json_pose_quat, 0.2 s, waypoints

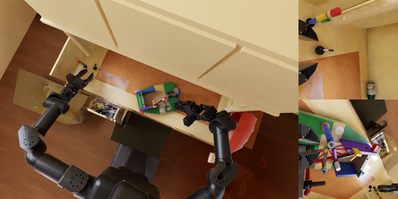R 555 -92 146, 1 69 -73, 61 57 55, 17. L 546 577 63, 86 -7 -50, -10 -99 -3, 45. Camera 413 46 1126, 11 4 -99, 38 -93 0
{"right": {"position": [0.555, -0.092, 0.146], "rotation": [0.118, -0.302, -0.878, -0.351], "gripper": 0.017}, "left": {"position": [0.546, 0.577, 0.063], "rotation": [0.011, 0.865, -0.051, 0.500], "gripper": 0.045}}

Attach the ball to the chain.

{"right": {"position": [0.554, -0.092, 0.145], "rotation": [0.117, -0.302, -0.878, -0.352], "gripper": 0.018}, "left": {"position": [0.547, 0.580, 0.057], "rotation": [0.012, 0.866, -0.049, 0.498]}}
